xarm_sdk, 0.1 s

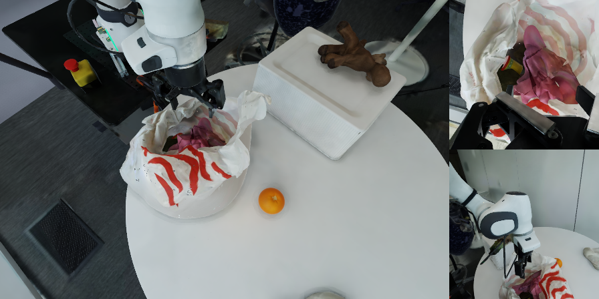R 463 -125 207, 0 0 -100, 90 44 0, 88. Camera 723 -310 614, -30 34 -89, 75 66 0
arm.set_servo_cartesian([462.7, -125.4, 206.8, -179.9, 0.3, 116.1])
arm.set_gripper_position(850)

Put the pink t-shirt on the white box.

arm.set_servo_cartesian([468.3, -122.0, 206.8, -179.9, 0.3, 116.1])
arm.set_gripper_position(847)
